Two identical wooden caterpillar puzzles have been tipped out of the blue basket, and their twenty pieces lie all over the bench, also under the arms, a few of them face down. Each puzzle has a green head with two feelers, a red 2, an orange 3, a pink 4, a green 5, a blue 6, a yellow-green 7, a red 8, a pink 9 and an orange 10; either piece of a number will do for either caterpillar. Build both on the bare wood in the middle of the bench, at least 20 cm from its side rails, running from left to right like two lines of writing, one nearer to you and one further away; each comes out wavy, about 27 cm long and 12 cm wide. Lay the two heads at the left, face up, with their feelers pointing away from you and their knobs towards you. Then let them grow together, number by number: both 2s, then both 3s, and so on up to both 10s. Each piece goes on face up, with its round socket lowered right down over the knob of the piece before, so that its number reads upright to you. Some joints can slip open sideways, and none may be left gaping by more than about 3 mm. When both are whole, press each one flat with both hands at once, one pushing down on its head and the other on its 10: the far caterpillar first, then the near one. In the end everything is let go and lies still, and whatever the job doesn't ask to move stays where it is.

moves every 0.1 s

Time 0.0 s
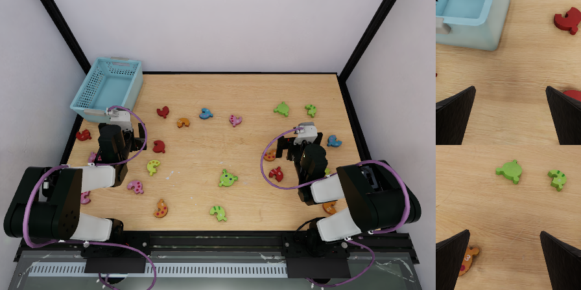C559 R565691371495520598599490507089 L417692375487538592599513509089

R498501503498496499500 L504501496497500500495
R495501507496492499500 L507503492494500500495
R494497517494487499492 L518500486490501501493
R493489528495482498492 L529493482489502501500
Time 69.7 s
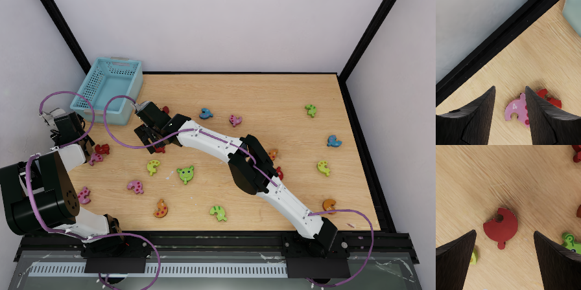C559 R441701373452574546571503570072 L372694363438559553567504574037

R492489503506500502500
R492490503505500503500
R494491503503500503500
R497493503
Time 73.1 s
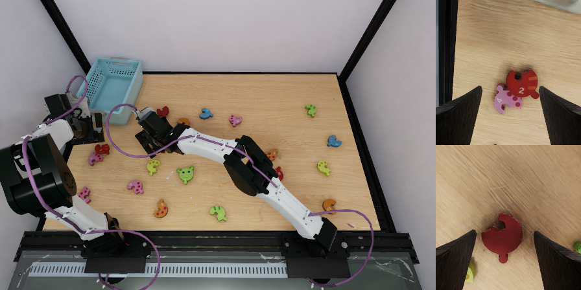C559 R440708373450570551573501569072 L383697371486583554599506516072

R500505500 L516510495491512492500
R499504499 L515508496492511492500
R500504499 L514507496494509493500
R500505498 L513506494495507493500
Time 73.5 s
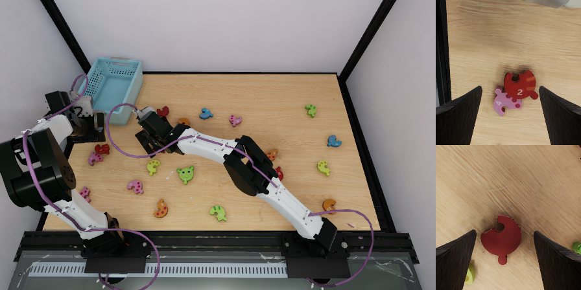C559 R440707374450570552573501568072 L384698372492585552600505509072

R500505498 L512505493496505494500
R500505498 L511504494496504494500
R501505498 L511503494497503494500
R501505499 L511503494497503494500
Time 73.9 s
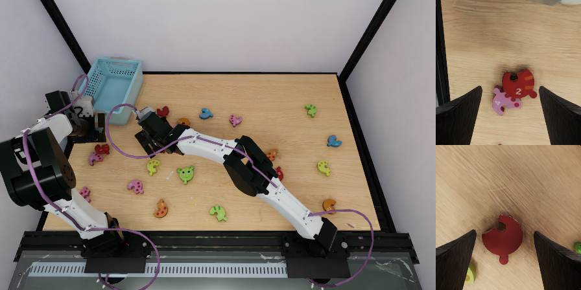C559 R439707373450570552573501568072 L385698372494586550600503506072

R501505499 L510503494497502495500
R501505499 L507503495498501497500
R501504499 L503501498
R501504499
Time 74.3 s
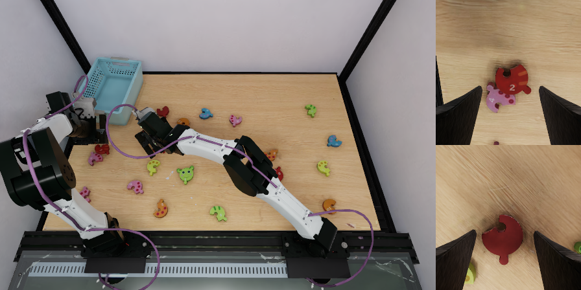C559 R439708373450570551573501568072 L387699371498587549600500505072

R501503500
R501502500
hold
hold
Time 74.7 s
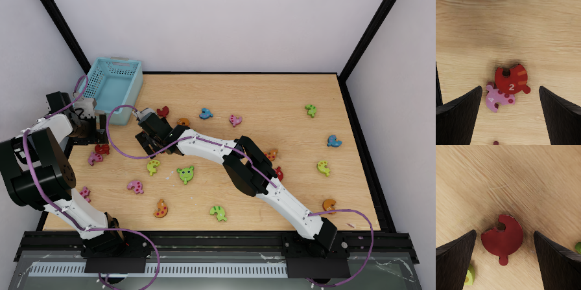C559 R440709373451570551573501568072 L387699371498587549600499505072

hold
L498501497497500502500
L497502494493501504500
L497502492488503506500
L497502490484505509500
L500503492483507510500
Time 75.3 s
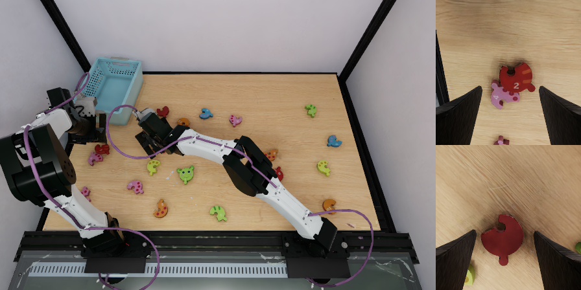C559 R440709373451570551573501568072 L386699371496591542600504503072

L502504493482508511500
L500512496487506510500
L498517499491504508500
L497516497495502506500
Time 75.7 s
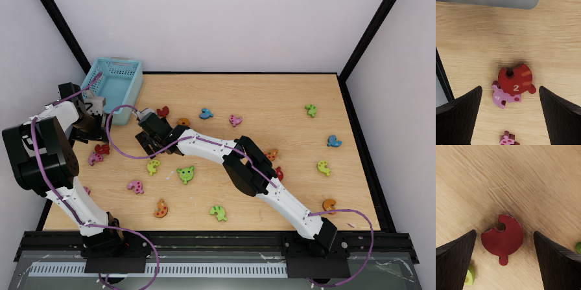C559 R440709373451570551573501568072 L387702371492594532599510496072

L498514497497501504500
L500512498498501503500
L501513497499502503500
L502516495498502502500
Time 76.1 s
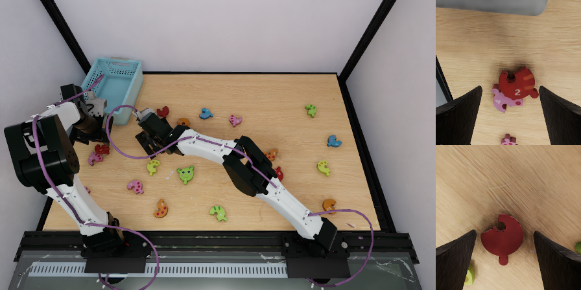C559 R440709373451571551573501568072 L386704372491595531599511495072

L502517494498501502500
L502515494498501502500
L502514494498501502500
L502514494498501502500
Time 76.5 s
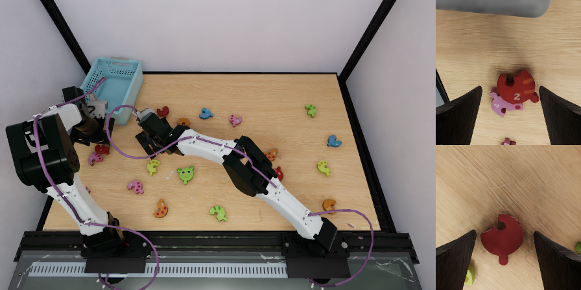C559 R440709373451571551573501568072 L386706372491595531599511495072

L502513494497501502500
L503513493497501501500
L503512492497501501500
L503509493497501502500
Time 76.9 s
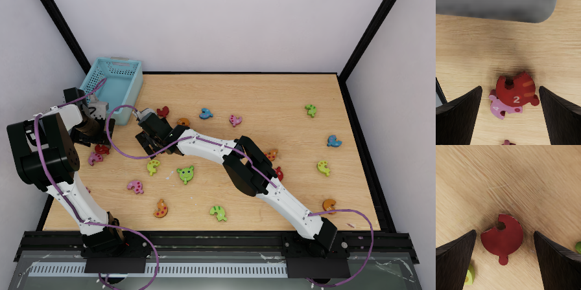C559 R440709373451571551573501568072 L386707372492595530599510495072

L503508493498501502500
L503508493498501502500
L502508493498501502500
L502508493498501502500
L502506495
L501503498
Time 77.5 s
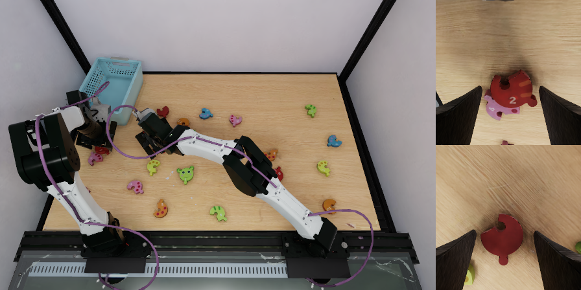C559 R440709373451571551573501568072 L387709370491595529599511494072

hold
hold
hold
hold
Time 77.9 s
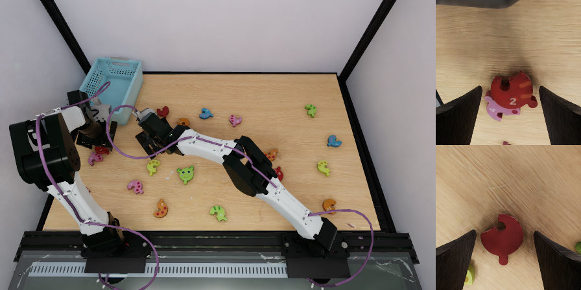C559 R440709373451571551573501568072 L387709370490595529599512494072

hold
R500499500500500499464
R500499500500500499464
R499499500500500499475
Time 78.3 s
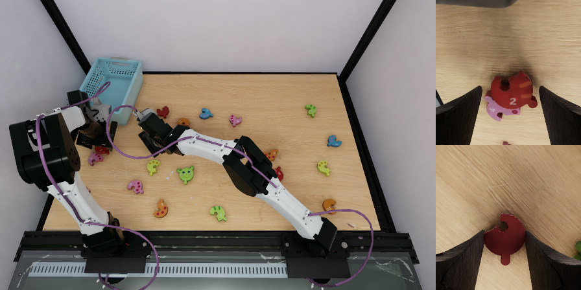C559 R440709373451571551573501568049 L387709370490595529599512494072

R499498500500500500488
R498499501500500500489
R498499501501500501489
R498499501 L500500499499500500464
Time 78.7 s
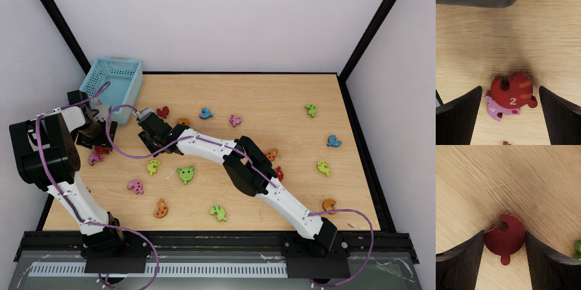C559 R440709373452571551573501568049 L387709370490595529599512494067

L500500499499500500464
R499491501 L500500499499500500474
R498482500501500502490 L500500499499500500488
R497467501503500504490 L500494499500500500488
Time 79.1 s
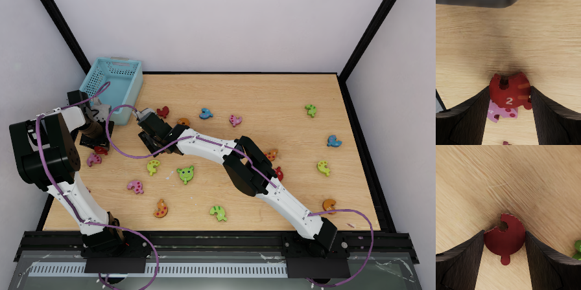C559 R440709373452571551573501568049 L387709370490595529599512494049

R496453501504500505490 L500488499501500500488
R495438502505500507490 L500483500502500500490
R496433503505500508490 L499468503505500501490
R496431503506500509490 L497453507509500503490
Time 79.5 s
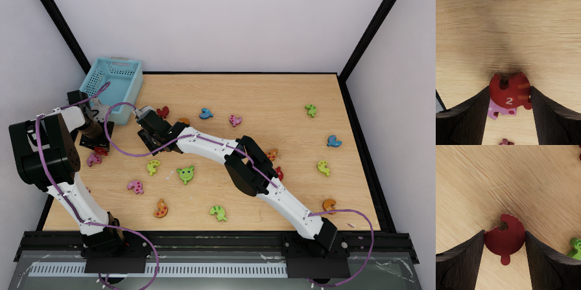C559 R440706373452571551573501568049 L388709369491596528599511494049

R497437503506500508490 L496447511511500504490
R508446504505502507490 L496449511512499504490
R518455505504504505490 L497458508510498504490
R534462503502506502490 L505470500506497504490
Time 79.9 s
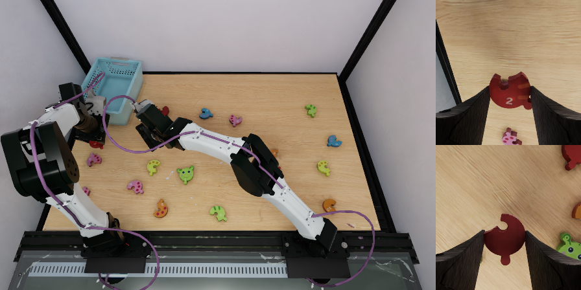C559 R440697373449568552573502568049 L387698371488593536599515495049

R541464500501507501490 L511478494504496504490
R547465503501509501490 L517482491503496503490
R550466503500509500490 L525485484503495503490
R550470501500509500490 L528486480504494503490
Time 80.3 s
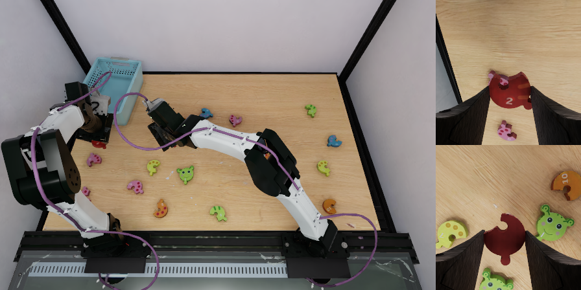C559 R454692370455572552576501565049 L393694368484591537598519494049

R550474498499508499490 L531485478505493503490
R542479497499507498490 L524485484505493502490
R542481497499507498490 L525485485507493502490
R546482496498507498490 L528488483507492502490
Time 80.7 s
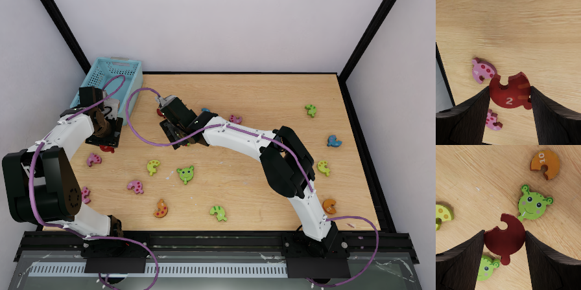C559 R464689370458574553579500562049 L401691363482590540598522496049

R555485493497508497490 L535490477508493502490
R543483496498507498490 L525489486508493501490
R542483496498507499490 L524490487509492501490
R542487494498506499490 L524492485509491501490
